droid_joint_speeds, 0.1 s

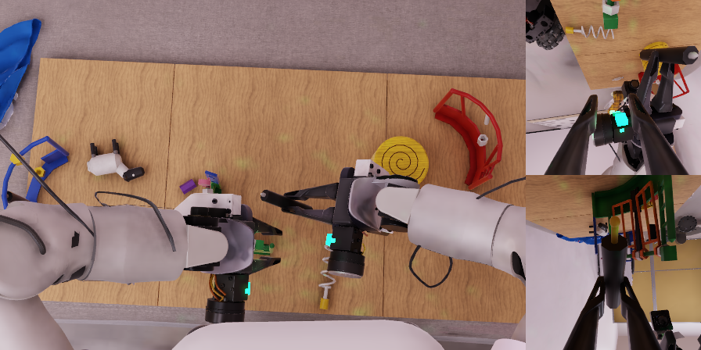R joints -81 -39 110 -4 -109 -11 -4, 265 -15 148, 14 80 -58, -98 21 6, 13. L joints -113 34 -124 -30 99 1 -23, 211 16 201, 5 -53 -85, 99 -8 11, 28. Camera 141 26 1058, 18 0 -98, -3 -100 0

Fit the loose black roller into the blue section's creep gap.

[0.00, 0.00, 0.00, 0.00, 0.00, 0.00, 0.00, 1.00, -0.36, -0.33, -0.23, -0.01, 0.78, 0.00, -0.20, 0.33]
